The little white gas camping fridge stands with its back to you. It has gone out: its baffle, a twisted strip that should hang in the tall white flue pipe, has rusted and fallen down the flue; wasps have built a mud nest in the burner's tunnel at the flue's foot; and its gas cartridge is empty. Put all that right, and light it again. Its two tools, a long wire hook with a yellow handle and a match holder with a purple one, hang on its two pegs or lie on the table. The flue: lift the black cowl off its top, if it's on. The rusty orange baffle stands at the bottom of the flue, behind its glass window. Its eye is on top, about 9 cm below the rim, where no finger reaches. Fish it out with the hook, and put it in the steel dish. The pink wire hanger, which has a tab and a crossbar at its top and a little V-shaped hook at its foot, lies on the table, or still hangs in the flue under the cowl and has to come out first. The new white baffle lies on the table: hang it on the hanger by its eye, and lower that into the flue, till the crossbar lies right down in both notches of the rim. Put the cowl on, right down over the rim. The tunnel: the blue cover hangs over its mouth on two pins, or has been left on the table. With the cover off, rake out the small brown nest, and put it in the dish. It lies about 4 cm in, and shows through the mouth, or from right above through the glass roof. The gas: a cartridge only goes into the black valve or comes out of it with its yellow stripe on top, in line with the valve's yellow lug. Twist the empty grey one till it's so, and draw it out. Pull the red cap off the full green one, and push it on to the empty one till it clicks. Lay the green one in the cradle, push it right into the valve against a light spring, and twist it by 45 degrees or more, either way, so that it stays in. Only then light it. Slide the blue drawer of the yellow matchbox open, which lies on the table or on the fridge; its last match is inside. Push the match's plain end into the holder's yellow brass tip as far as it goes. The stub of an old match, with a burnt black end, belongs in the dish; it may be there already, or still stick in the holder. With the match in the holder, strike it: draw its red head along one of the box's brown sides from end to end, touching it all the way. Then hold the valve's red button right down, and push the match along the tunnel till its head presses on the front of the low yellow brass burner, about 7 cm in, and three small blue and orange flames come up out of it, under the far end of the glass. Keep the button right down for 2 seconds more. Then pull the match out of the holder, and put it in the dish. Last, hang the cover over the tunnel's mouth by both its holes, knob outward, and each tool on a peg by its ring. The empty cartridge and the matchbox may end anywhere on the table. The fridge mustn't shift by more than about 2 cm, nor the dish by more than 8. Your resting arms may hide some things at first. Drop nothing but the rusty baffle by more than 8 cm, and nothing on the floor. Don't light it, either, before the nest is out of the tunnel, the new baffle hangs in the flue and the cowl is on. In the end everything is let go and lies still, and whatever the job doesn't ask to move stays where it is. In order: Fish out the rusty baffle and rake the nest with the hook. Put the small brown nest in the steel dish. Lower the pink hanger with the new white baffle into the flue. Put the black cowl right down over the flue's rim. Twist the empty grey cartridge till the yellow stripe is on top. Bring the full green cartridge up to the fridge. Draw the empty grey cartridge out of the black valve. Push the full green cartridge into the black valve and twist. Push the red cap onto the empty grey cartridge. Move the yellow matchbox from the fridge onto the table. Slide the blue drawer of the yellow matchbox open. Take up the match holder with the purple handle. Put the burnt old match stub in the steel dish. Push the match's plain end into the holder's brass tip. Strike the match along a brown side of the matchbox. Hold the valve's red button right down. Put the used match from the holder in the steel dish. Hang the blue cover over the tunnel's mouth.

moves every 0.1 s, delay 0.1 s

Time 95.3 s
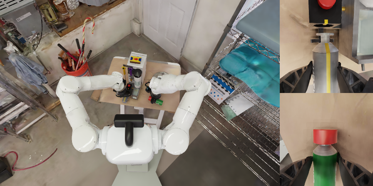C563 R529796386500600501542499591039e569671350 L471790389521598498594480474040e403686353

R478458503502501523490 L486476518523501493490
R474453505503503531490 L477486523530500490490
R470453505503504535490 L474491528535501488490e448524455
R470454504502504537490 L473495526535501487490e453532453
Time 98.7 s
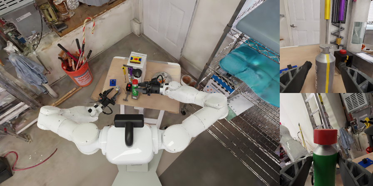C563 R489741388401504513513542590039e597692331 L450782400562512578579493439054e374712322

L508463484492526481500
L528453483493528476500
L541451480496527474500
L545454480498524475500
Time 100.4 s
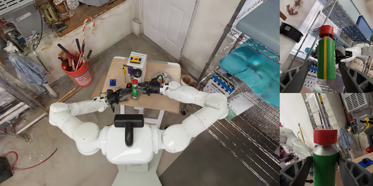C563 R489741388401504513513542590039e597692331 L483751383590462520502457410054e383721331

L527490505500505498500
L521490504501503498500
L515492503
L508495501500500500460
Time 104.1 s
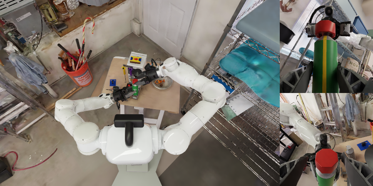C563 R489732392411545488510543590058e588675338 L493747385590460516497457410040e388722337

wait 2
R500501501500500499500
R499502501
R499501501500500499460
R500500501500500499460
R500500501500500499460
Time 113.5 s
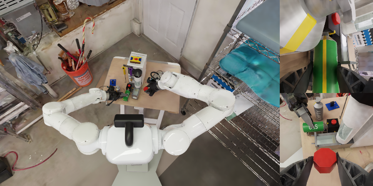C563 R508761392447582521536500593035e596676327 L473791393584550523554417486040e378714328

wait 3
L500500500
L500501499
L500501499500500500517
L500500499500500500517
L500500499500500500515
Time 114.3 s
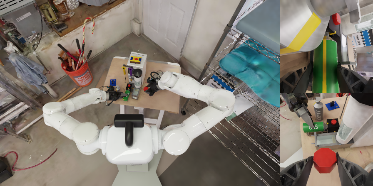C563 R508761392447582521536500593035e596676327 L473791393584549523553416486047e379714328

hold
hold
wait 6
R488501497502501503490 L493496498
R477502494503502506490 L486492496
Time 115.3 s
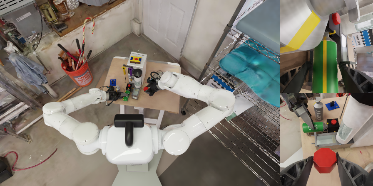C563 R508761392446582522537499593035e596677328 L473791392584549523553416486055e378714327

R455504488504504512490 L472484494
R442506488506506515490 L462477492
R434511490505504515490 L455475493
R434513497505504514490e474533536 L455474493
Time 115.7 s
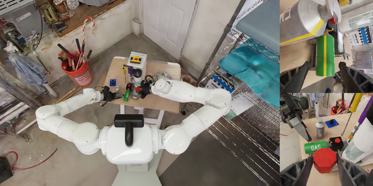C563 R490761392436568534544497590035e594682333 L463785388584549521553416486055e373710320

R436514506504503512490e468537537 L460476494
R440517509502502510490 L465479496
R446515518502502508490 L476485498
R450512523502501508490 L484490499
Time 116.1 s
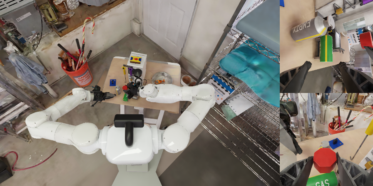C563 R467764398428554544550497586035e582693345 L449778385584549522553416487055e369705310

R461513523502501506490 L493494499
R470514518501501504490e473525512 L497496501
R482514508e485520506 L500497501
R493516500 L501498501
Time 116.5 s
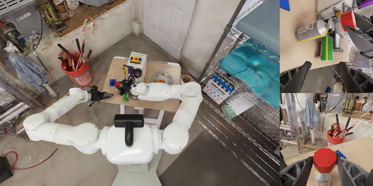C563 R454767407425547547553498585035e571701353 L446776385584550523553416487055e368704307

R498510498 L500498501
R499503499 L500498501
R498500500 L500498501
L500498501
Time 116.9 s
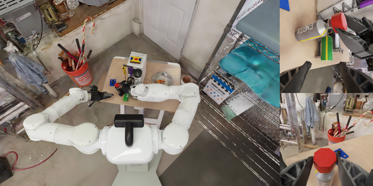C563 R453771407425547547552499585035e569704353 L446776385584549523553416487055e368704307

L500498501
hold
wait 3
R501501501
R501501501
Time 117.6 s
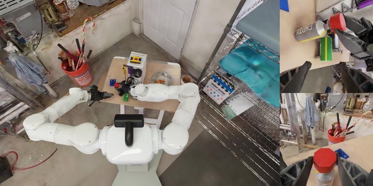C563 R452771407425547547552499585035e569704353 L446775385584549523553416486055e368704307

R501503501
R501504500
R501506500
R501506500
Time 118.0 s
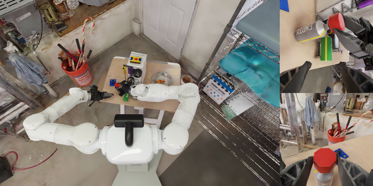C563 R453772407425546547552499585035e569705353 L446775385584549523553416486055e368704307

R500506500
R500505499
R501504499
R501502500
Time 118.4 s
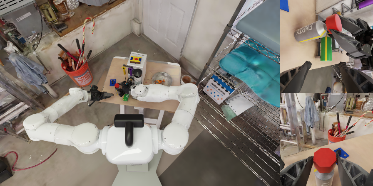C563 R453773407425546547552499585035e569705353 L446775385584549523553416486055e368704307

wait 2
R501503500
R501505500
R500507499
R501508499
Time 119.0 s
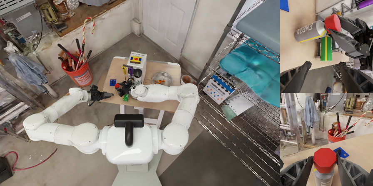C563 R453774408425546547552499585035e568706353 L446775385584549523553416486055e368704307

R501506499
R501503499
R501503499
R501503499
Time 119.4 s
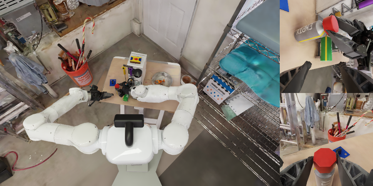C563 R452775407425546547552499585035e568707353 L446775385584549523553416486055e368704307

R501503499
R501503499
R501503499
R502503499
R502503499
R501503499
R501503499
R501503499
R501503499
R501501500
R501499500
R501500500499500499518
R501500500500500499518
R500499500500500500515
R499496501
R499496501
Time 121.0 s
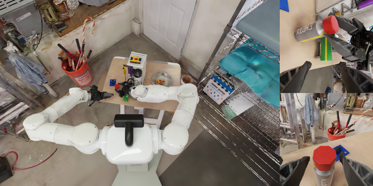C563 R453776407425547547552499585051e568706353 L446775385584549523553416486055e368704307

R499496501
R499496501
R499497501
R499498501
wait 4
R504489498
R509480495
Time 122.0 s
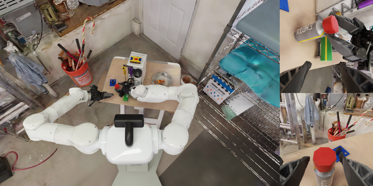C563 R453775407425547546552499585051e569706353 L446775385584549523553416486055e368704307

R517466492502502498500
R523457491503504496500
R528446493509508489500
R532442497514513483500e517472490
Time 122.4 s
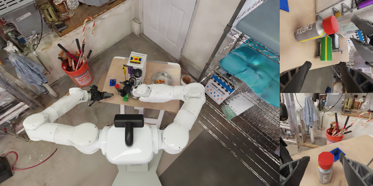C563 R460762403430550551556494583051e576698350 L446775385584549523553416486055e368704307

R530437504512507485505e518472487
R532444511507501489505
R539448528502497493511
R540450533498493497509
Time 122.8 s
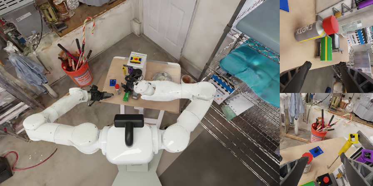C563 R471742404443556560557474578057e583687345 L446775385584549523553416486055e368704307

R544457544494492501505
R531473533495496502500
R532478534493496502500
R519488518494494501500e501500499
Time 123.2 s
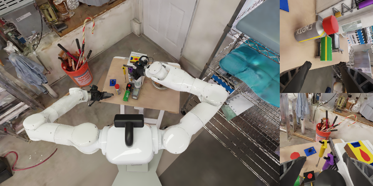C563 R484728416436560547547482587064e589680338 L446775385584549523553416486055e368704307

R527488533494493501500e493500507
R518498520493490501500
R527497534492490500500
R517497521493490500500
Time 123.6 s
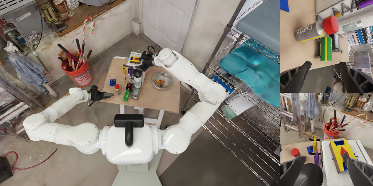C563 R493724425429563532535493593064e586679340 L446775385584549523553416486055e368704307

R521499529495489498500
R519503528495482496500
R513505525498490496500
R497506509499496498500e479505513
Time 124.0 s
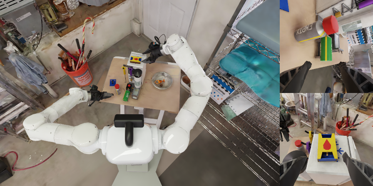C563 R502723435426566514517499598064e574678349 L446775385584549523553416486055e368704307

R496505500
R500504500
R500503500
R500502500
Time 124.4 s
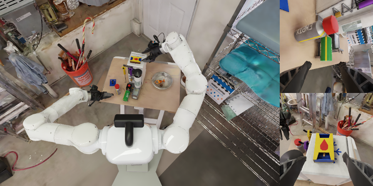C563 R502724436426566511515500599064e569680352 L446775385584549523553416486055e368704307

hold
R500502500
R500502500
R500502500
R500502500
R500502500
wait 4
R494507500
R487514500500501500500
R481520499
R479520500
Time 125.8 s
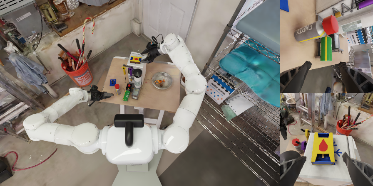C563 R499727437427567513516499599064e569681353 L446775385584549523553416486055e368704307

R483516500
R487510500
R494504501499501500460
R498501500499501500460
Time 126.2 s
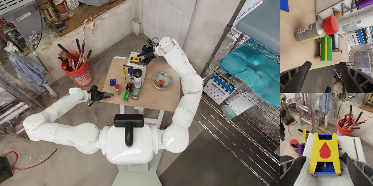C563 R493733437427567512516500599058e566683354 L446775385584549523553416486055e368704307

R500499500500500500460
R500499500500500500460
R501499500500500500460
R501499500500500500460
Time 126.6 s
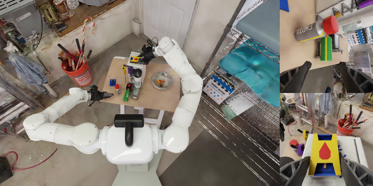C563 R493733437427567512516500599046e566683354 L446775385584549523553416486055e368704307

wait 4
L505499500505504503500
L509497500510508507500
L521492500520517513494
L528489500528524519494
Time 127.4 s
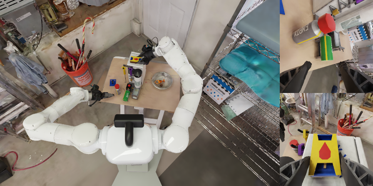C563 R493733437427567512516500599046e566683354 L448775385582554522558423473054e368704308

R500489500 L534486500530529520492
R500479500501500501490 L534485500530530520495
R513477488504498501490 L535485500529532519492
R526482473506497501490 L536485499528533519494
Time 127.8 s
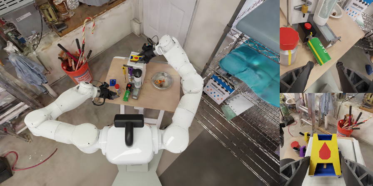C563 R493729436427567512515500599046e569681353 L458772384571569517554463424045e370703314

R542492462508497502490 L536485500526535519492
R549498457508497503490 L537484499525537519495
R550509454506498503490 L536485500523539518493e522493541
R546515454505498504490e550521448 L537485499522540517495e526491543
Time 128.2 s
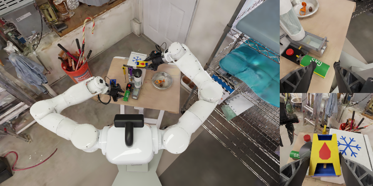C563 R506727419424564513509490599046e587680339 L470767384557581512513506401036e375700326

R539529455501498503490e538525455 L536489497519541517492
R534545457496499502490 L537487497517542517494
R522556459492498498490 L537483501517543516492
R514557463491497495490 L537484500515544516495
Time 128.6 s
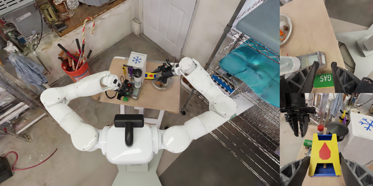C563 R519739402422562510505490599046e601687324 L482763383542591506453527416027e387694342

R499556464492495494490 L535486500513545515492e549480535
R490556464493494494490 L535486500511545515494e552484530
R477543469497493498490 L531491498508538513493
R468530474500493502490 L528492498507532510500
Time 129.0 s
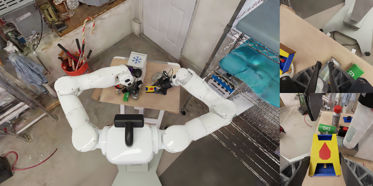C563 R519760389427568500499499600046e602691322 L493758383524597501409523464018e405686354

R478516484500495503490e498512504 L519494498504522507500
R492508492e499509501 L513496499503514505500
R499504498 L507498499502506502500
R500503498 L504499499e505492500
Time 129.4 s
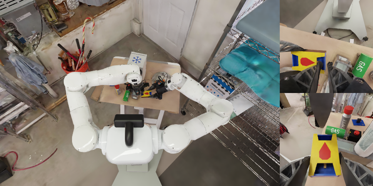C563 R512765384425566496494499600046e601695324 L500756383516599501402516492015e416682358

Le503493499
L502498500
L502499499
L502500499
